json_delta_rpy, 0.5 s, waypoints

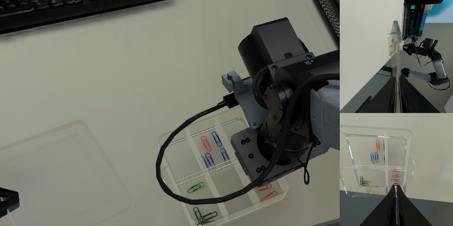R 275 -127 66, 11 4 -99, 44 -90 1, 7. L 201 195 118, 27 -91 -30, 16 -27 95, 8. Camera 2 -7 707, 48 1 -88, 2 -100 -1

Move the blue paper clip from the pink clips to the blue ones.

{"right": {"position": {"x": 9.6, "y": 12.2, "z": 16.3}, "rotation": {"roll": 0.1, "pitch": -0.6, "yaw": -0.9}, "grip": 0.05}, "left": {"position": {"x": 0.1, "y": 0.0, "z": 0.0}, "rotation": {"roll": 0.1, "pitch": -0.1, "yaw": 0.0}, "grip": 0.00}}
